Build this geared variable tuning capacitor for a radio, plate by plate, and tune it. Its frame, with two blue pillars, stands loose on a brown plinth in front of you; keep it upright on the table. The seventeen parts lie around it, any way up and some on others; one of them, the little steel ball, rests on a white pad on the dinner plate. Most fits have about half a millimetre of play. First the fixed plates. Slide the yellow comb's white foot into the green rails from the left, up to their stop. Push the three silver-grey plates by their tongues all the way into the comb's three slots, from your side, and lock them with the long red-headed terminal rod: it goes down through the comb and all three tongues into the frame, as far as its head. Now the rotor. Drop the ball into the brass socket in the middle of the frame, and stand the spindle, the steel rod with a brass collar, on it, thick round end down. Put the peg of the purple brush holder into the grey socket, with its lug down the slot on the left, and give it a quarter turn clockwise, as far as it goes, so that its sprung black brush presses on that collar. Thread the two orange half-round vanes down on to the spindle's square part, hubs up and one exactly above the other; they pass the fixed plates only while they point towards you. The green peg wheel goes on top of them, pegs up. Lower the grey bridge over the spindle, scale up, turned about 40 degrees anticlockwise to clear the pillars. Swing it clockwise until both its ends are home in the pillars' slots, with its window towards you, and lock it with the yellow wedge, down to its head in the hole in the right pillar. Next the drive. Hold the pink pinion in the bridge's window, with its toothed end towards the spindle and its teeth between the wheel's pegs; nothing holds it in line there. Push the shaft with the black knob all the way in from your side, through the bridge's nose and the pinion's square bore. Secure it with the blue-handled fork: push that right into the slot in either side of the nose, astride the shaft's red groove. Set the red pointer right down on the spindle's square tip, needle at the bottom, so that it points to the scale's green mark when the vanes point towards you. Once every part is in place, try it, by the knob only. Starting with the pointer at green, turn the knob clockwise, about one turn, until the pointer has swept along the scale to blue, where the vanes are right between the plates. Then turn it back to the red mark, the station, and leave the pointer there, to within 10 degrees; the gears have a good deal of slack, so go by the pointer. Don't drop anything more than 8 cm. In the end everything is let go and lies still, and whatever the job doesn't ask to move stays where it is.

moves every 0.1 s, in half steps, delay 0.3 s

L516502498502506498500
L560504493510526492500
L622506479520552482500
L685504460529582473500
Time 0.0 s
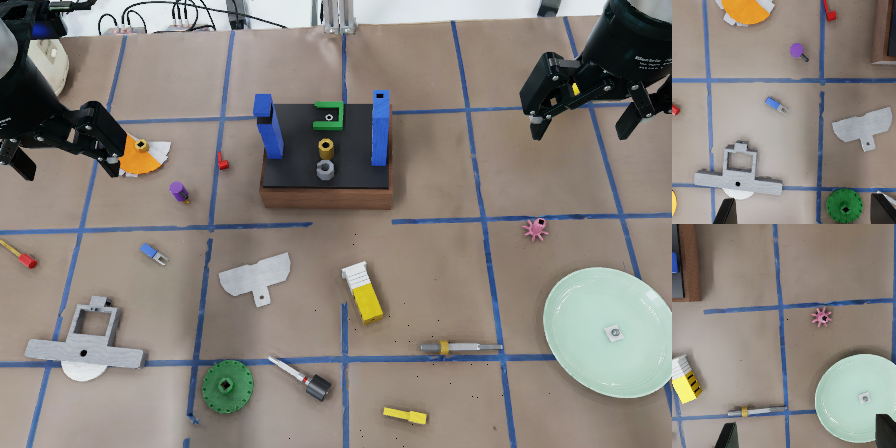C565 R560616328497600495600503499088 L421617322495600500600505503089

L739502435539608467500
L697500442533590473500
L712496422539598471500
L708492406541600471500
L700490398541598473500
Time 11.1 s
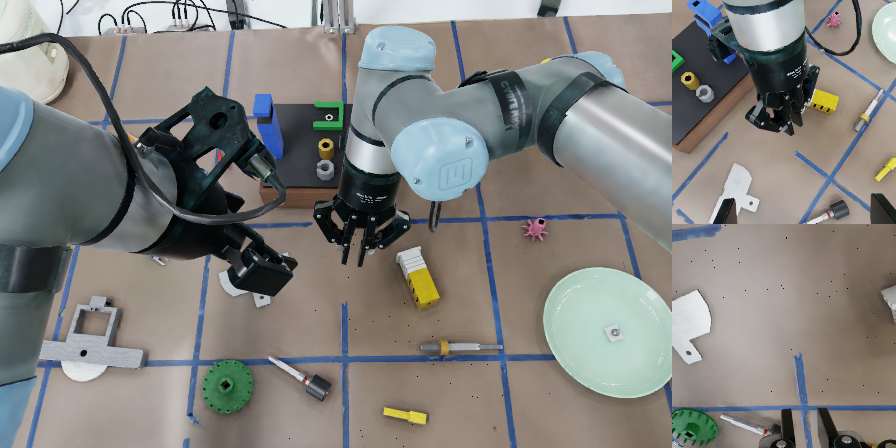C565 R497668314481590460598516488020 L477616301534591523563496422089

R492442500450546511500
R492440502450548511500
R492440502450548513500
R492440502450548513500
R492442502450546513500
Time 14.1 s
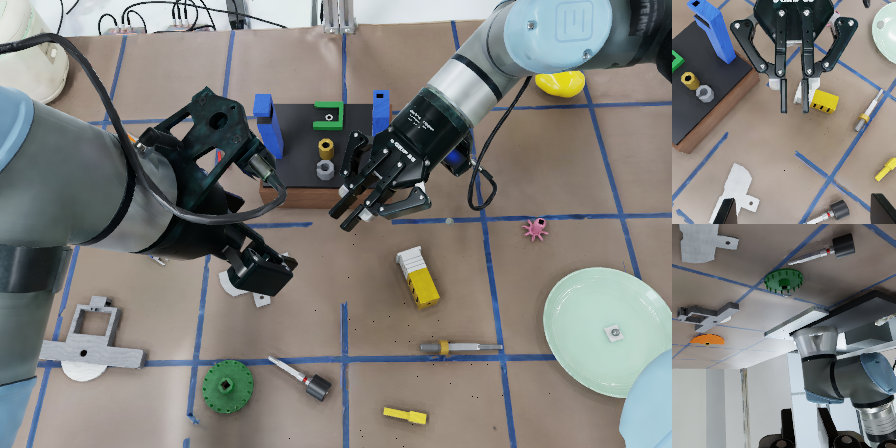C565 R495634314430542442562496422020 L477616301534591523563496422089

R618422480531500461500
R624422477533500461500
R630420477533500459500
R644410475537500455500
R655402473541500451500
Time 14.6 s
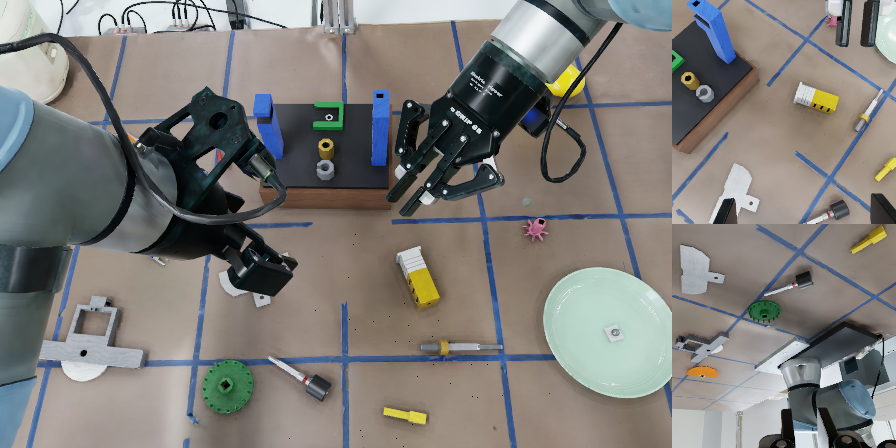C565 R513618310441563450562496421020 L477616301534591523563496422089

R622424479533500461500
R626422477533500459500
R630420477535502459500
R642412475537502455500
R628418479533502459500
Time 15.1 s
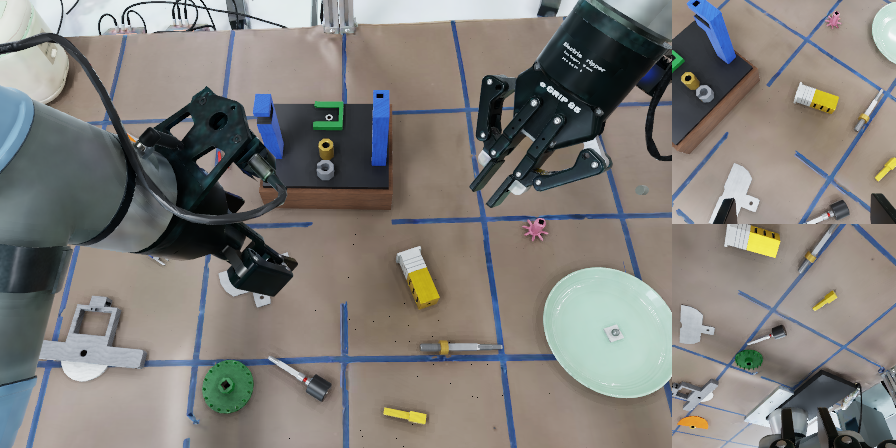C565 R533606307457583464561497421020 L477616301534591523563496422089

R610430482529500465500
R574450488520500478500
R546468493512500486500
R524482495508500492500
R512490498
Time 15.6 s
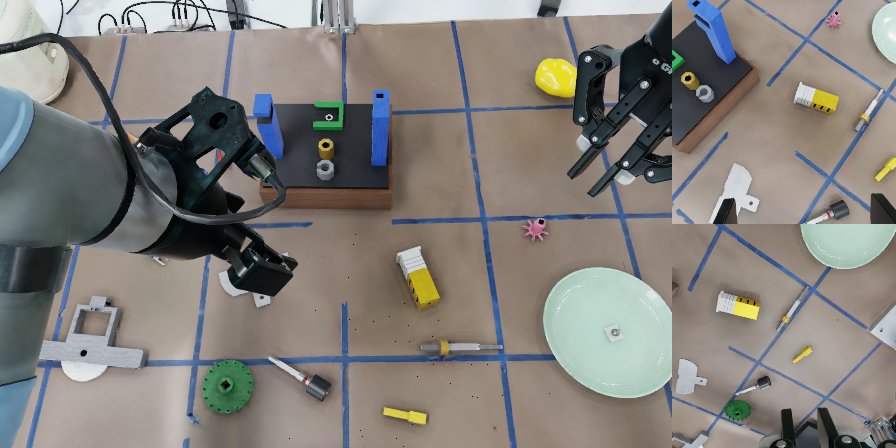C565 R552595304475594479560498420020 L477616301534591523563496422089

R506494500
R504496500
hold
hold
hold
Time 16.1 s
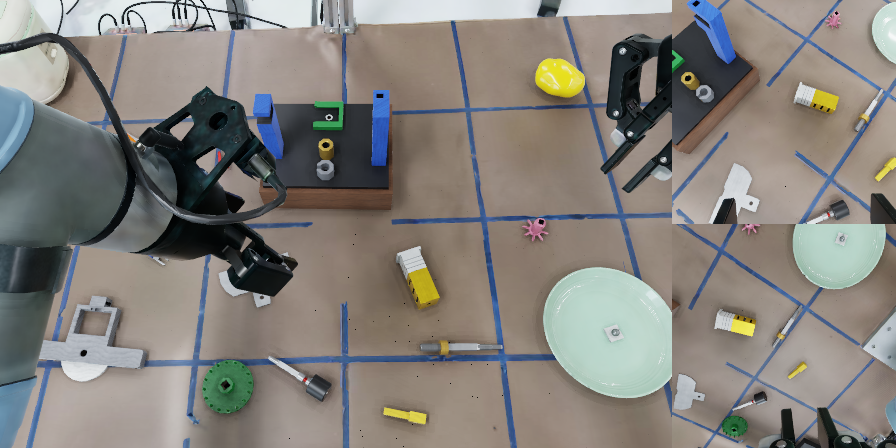C565 R556592303479596483560499420020 L477616301534591523563496422089

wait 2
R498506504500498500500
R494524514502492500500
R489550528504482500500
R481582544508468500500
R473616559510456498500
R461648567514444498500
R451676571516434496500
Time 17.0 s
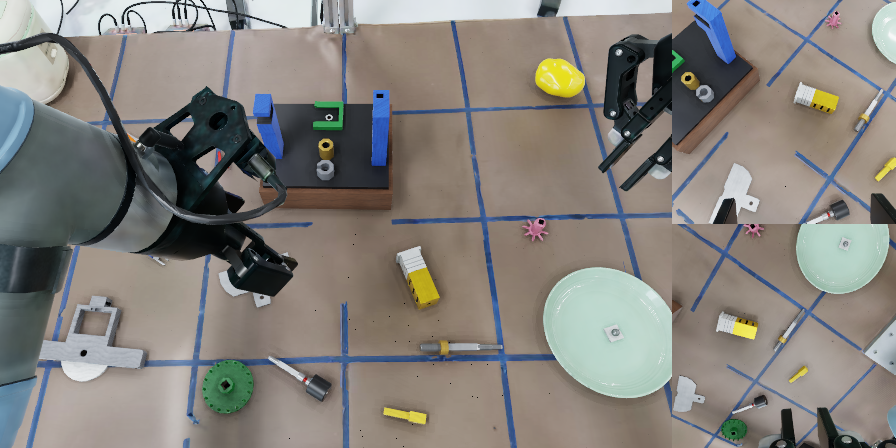C565 R556594304480597484563500422020 L477616301534591523563496422089

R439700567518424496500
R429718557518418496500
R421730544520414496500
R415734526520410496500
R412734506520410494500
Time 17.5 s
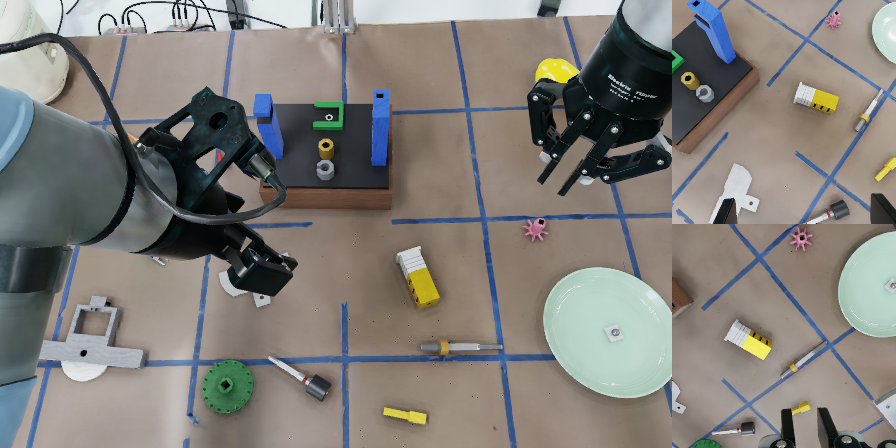C565 R550616314486598486583504444020 L477616301534591523563496422089

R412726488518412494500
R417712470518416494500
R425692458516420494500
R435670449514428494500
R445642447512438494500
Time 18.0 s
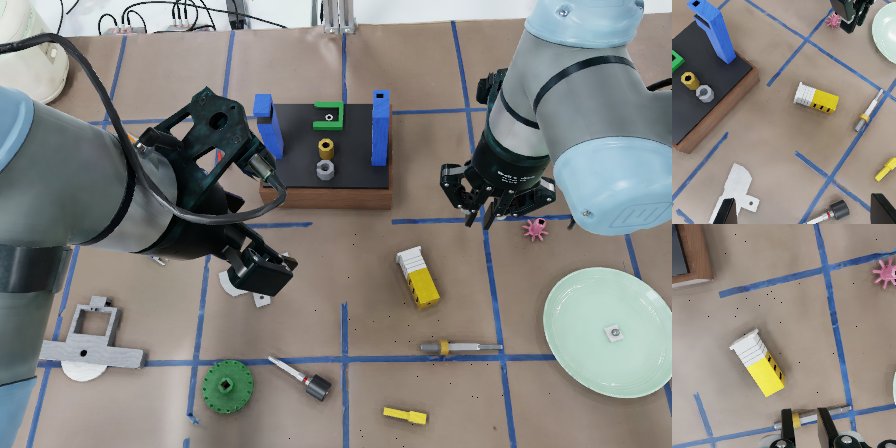C565 R538651319494600492599505487020 L477616301534591523563496422089

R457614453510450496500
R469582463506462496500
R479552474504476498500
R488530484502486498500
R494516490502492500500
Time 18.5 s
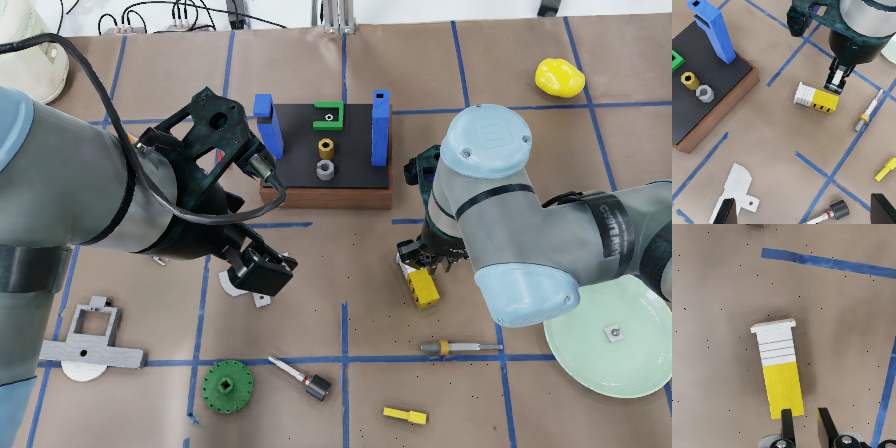C565 R529675312499600498597501523020 L477616301534591523563496422089

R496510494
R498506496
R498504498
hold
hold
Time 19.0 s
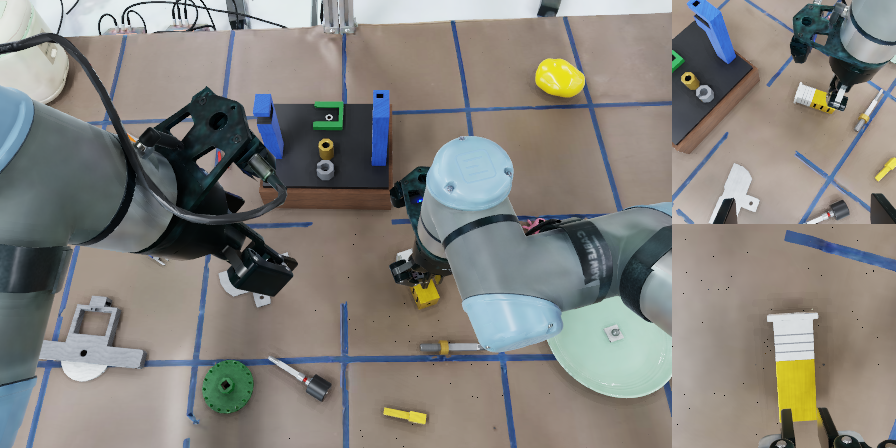C565 R527680310500600500595500531020 L477616301534591523563496422089

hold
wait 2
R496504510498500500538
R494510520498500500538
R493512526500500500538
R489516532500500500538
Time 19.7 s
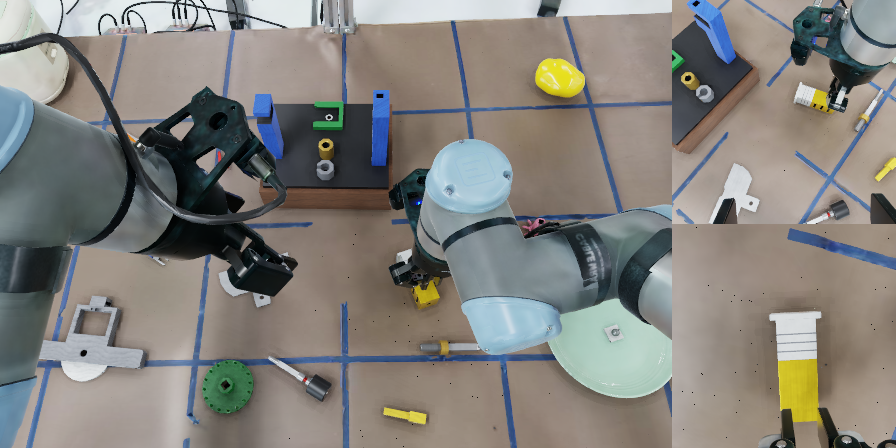C565 R526681309500600500595500531020 L477616301534591523563496422089

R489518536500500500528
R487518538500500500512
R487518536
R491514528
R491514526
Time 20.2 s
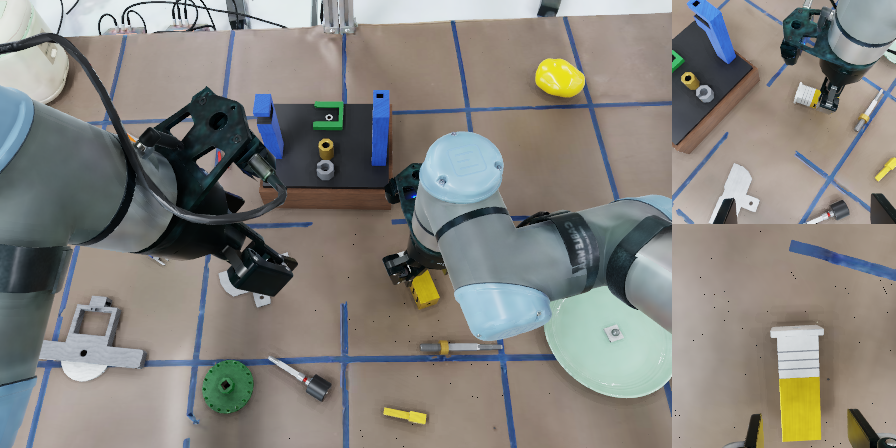C565 R525683313500600499595501532058 L477616301534591523563496422089

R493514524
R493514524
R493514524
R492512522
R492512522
